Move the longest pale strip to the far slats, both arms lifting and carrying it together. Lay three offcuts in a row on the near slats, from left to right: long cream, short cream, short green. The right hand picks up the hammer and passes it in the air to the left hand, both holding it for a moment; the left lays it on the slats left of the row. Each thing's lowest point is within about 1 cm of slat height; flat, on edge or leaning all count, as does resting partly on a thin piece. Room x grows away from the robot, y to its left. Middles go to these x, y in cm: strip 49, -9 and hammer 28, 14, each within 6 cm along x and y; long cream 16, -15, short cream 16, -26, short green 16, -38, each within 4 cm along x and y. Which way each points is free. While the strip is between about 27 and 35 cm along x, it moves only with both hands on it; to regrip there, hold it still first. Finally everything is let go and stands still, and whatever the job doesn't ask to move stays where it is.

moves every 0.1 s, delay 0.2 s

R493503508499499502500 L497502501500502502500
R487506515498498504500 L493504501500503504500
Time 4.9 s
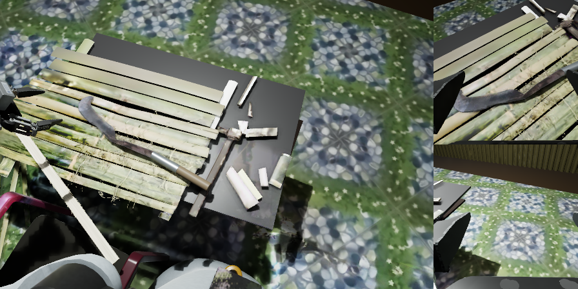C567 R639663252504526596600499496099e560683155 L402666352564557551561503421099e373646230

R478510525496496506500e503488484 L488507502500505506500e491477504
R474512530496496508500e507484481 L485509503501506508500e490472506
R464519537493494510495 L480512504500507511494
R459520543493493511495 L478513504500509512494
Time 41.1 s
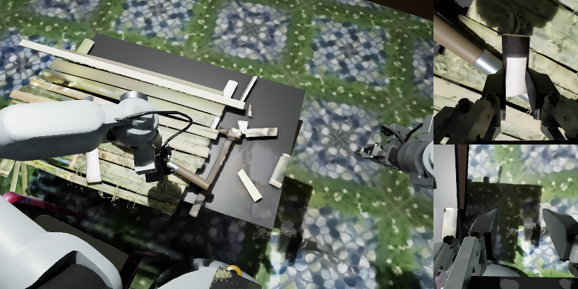C567 R604700333493592539593520470046e637602222 L457713328500600500401500483021e382604293

L450506498500497499490
L463513500
L474521500500498500490
L487524499e498490497
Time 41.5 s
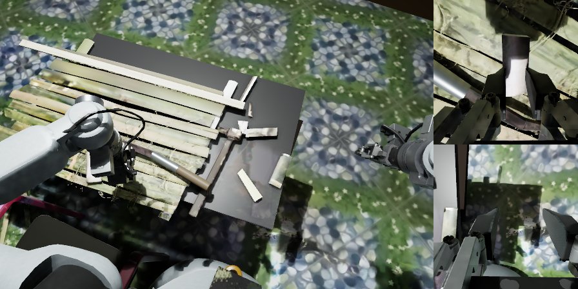C567 R604700333493592539593520470046e637602222 L435716327500600500402500481021e369627267

L495524498499498500490e499481508
L497516499
L497510499
L498505499
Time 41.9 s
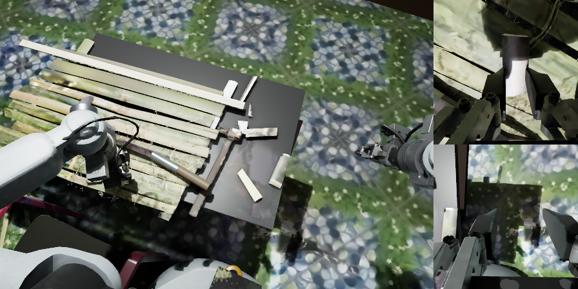C567 R604700333493592539593520470046e637602222 L431724327501600500402501479021e368626264

L499502500
hold
hold
hold
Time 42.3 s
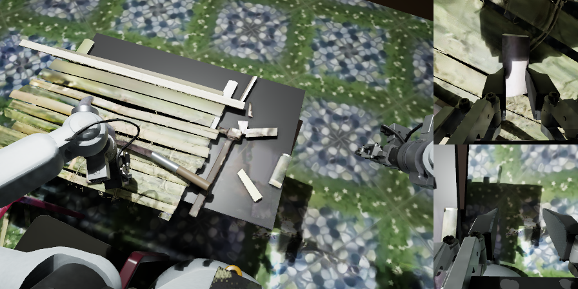C567 R604700333493592539593520470046e637602222 L431726327501600500402501479021e369626265

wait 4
L500500500500500500519
L500499500500500500519
L500498500500500500515
L500496500
L500486500
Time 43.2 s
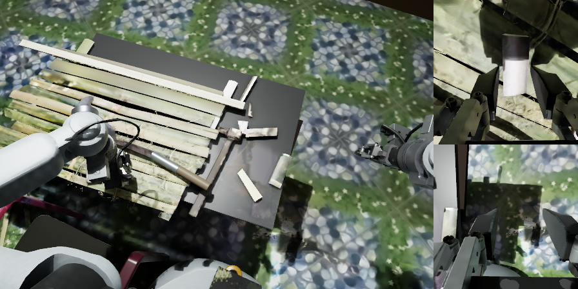C567 R604700333493592539593520470046e637602222 L431726327501600500402500479036e369626265

L501478500
L513471503501502499500e500491504
L524468504501504499500e502483517
L542478504501507500500
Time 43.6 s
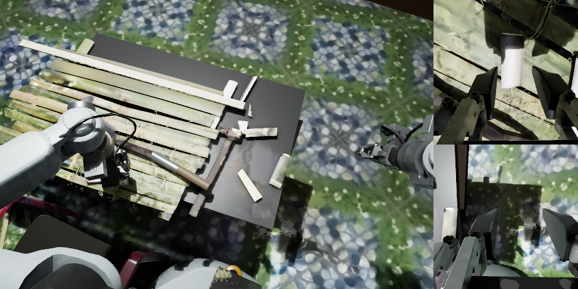C567 R604700333493592539593520470046e637602222 L431720327501600499402500479037e369625265

L556490504501509501500
L561496503500510500506
L560499503499509500506
L559500503500509501506
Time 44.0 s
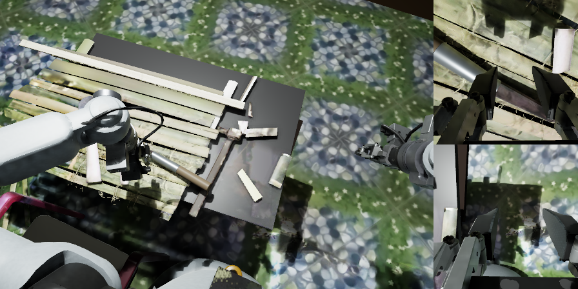C567 R604700333493592539593520470046e637602222 L450712329501600501401501488038e375614283

L559499505500509501500
L560498506500509500500
L560498508501508500500
L561499507500508500505
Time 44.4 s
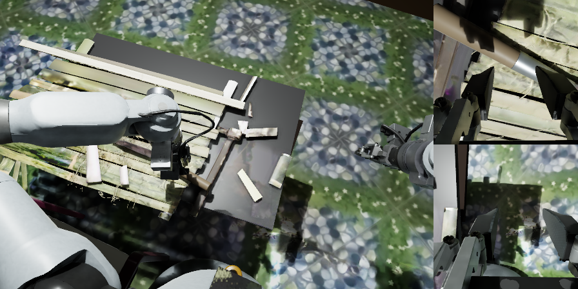C567 R604700333493592539593520470046e637602222 L476712330501600499400501501044e395601309

L562499507500509500505
L562498509501508500506
L562498509500508500500
L562498509500508499500
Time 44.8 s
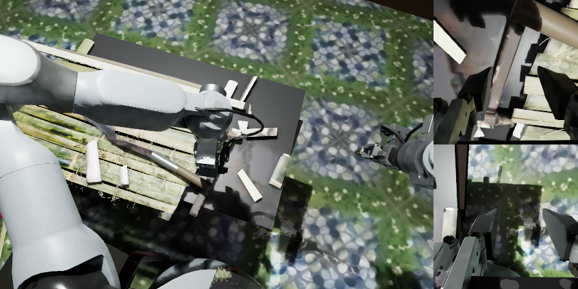C567 R604700333493592539593520470046e637602222 L502712331500600499401500514049e420596325

L562498509501508499500
L562498509501508500505
L562498509500507500505
L558501509500507500505
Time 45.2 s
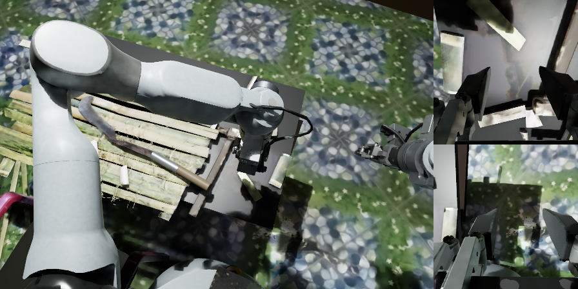C567 R604700333493592539593520470046e637602222 L528711333501600500404501527052e445597331

L553505509500507500500
L535516507500506500500e531524500
L519526507501505499500e516529501
L505525503500503500500
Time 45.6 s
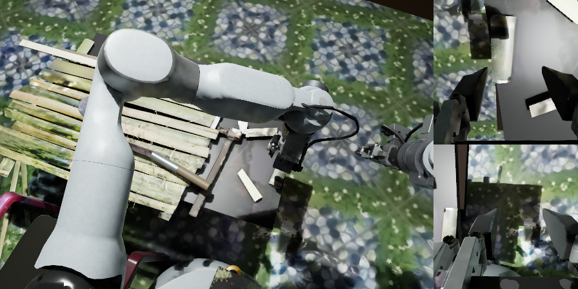C567 R604700333493592539593520470046e637602222 L551713334500600499408501539057e466602332

L502518498499502500500
L501508500
L499503500e498507501
Le498505501
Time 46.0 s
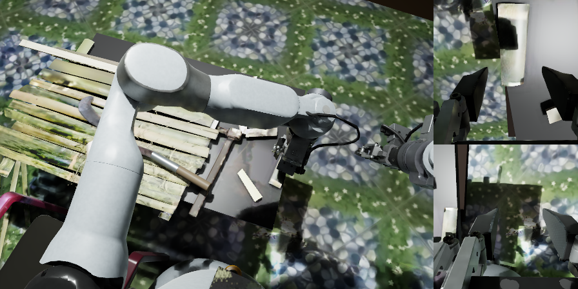C567 R604700333493592539593520470046e637602222 L554721335501600500409501542057e470609332

hold
hold
hold
L500508500
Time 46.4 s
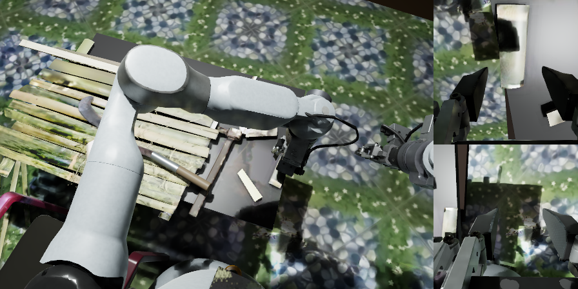C567 R604700333493592539593520470046e637602222 L554722335501600499410501543057e470611332

L500517500
L500526499
L499530499
L499526500e504521499
L499521500e503518499
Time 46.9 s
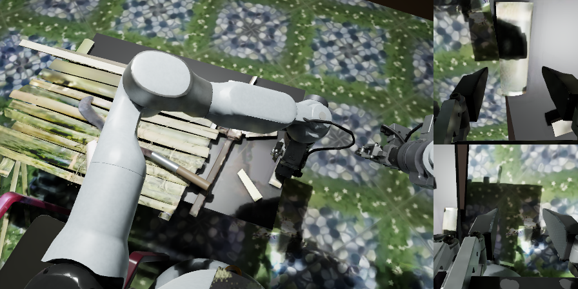C567 R604700333493592539593520470046e637602222 L554729335501600500410501543057e471615332

L501513499
L501508500
L500504500500500501460
L499502500500500501460
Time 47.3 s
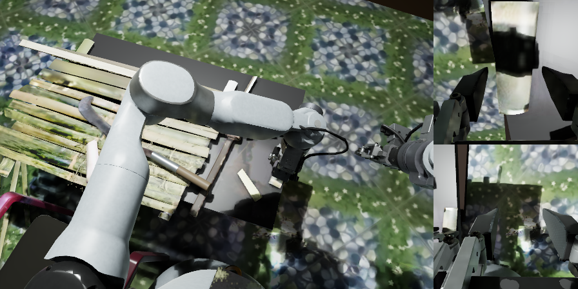C567 R604700333493592539593520470046e637602222 L554736335501600499410501543057e472621332

L500501499500500500460
L500501499500500500468
L500501499500500500468
L500501500500500500468
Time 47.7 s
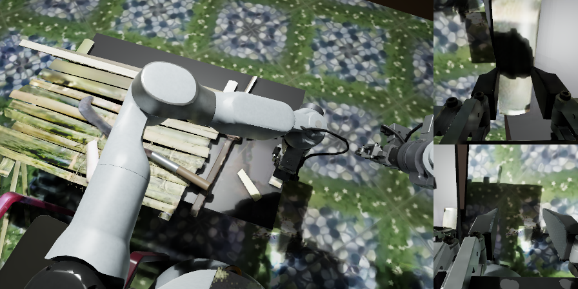C567 R604700333493592539593520470046e637602222 L554737336500600500410500543033e473621331

hold
L499500499
L499500499
L500500500
L500490500
L500480500
L500468501
Re498489502 L502461500
Re497486503 L500453499
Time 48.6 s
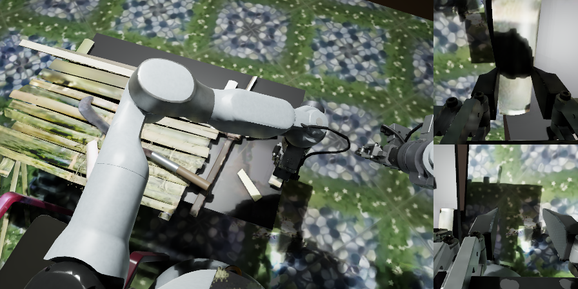C567 R604700333493592539593520470046e637601222 L554732335500600499409500542033e471618332

L497448499
L476459495500496499490
L457473489500492499490
Re497486503 L443490483500492501490
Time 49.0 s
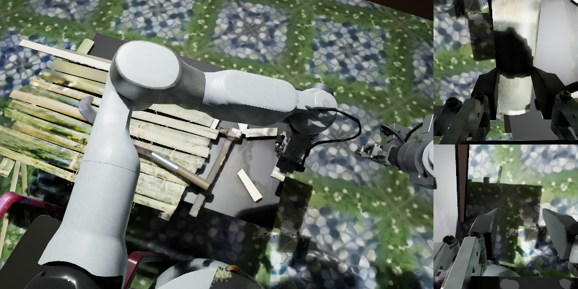C567 R604699333493592539593520470046e636598223 L551714335500600499409501541033e465608332

Re496484504 L443497480500492501490
R491501500 L442500480500492501490
R479503501 L442500482500492500490
R464505502500500500500 L443499481499492500490
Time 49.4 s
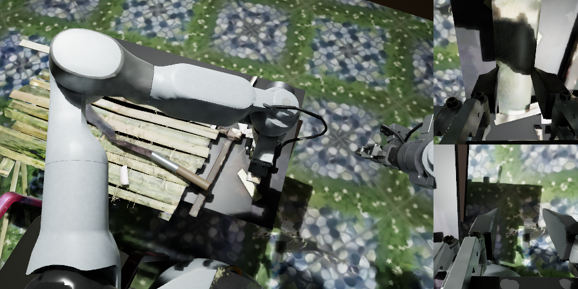C567 R604699333493592539593520470046e635596225 L529710331500600500404500527033e443603332

R457506502500501500500 L442500481499492500490e445492480
R444508503500501500500 L443500482500492500490e445493476
R437509503 L443499482500491500490
R433510502499500500500 L443499481500491500490
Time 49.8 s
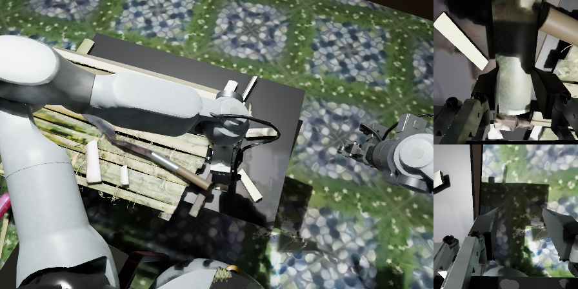C567 R590701335495592540593519467046e633596233 L504710326500600499401500513033e420601325

R436510503499501499500e483522540 L443499482500491500490
R436510503500501499500e482532540 L443500482499491500490
R432510503500501501500 L444500483499491500490
R432509504500501500500 L451508485500491500490
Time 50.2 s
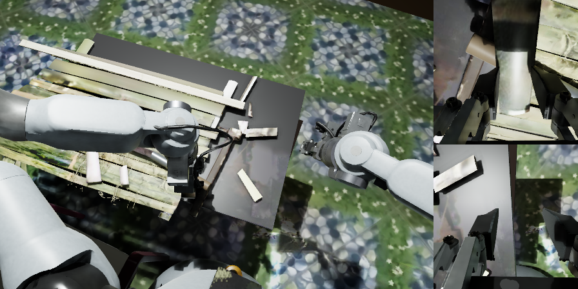C567 R565705337497592539592517465046e626601249 L479710320500600500400500499033e395604310

R436509505e466532541 L458515486500491499490
R438510505500501500500e465542536 L476525490499492500490
R435511504500503501500 L491532495499493500490
R440513507 L498528499500496500490
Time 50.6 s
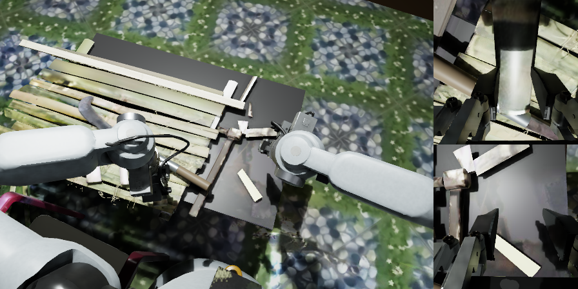C567 R538709339499592539591517463046e614612266 L460715316501600500401501485033e378612290

R447518507500501499500e456535526 L497523499500496501490
R464523508e465538516 L499515500
R469526506499502500500 L498509500
R484520508 L499504501
